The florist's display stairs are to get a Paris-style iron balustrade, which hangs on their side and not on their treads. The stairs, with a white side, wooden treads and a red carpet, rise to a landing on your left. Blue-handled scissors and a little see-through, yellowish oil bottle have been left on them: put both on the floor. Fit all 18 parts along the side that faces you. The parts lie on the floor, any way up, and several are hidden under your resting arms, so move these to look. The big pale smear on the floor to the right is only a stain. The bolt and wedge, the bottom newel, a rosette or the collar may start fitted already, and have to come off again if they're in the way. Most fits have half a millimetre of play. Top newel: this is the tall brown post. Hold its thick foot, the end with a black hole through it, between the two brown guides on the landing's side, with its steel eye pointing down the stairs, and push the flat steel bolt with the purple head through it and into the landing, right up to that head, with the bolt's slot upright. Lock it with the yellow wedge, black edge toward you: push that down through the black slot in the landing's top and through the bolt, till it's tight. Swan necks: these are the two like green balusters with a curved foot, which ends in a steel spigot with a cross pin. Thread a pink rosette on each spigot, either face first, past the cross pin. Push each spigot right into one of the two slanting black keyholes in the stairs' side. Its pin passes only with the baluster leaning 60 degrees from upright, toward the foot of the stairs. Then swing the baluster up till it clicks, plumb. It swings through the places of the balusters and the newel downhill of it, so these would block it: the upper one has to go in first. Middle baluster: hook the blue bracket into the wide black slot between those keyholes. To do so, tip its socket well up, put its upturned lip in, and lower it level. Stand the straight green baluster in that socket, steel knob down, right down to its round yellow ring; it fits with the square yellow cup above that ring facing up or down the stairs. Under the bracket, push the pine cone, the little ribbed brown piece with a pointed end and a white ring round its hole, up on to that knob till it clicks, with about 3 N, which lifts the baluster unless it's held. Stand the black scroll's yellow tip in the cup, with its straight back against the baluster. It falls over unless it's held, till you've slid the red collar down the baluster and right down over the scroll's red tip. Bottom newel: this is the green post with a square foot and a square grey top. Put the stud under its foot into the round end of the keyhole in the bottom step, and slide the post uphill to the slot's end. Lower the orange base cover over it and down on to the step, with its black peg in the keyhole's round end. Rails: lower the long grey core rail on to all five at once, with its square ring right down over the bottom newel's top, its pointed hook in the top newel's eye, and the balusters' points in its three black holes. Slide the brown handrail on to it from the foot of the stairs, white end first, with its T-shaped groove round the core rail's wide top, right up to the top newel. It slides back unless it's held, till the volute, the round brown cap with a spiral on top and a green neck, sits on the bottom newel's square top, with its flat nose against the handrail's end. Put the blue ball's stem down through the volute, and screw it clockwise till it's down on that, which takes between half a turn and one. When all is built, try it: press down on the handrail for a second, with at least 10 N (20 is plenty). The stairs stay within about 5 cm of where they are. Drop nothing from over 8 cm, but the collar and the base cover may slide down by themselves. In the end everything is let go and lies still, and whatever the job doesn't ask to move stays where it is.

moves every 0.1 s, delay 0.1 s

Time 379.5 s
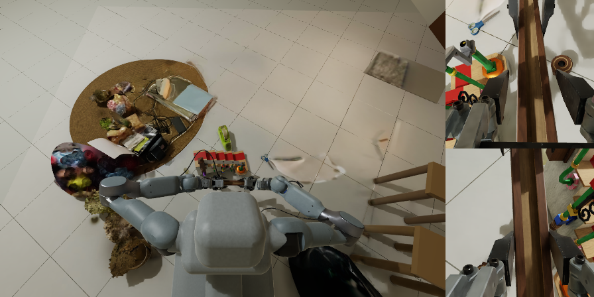C566 R527804319428567519501473596034e638714246 L513796320572567517501524403046e380705286

L514518505
L512513503
L508509501
L503505500
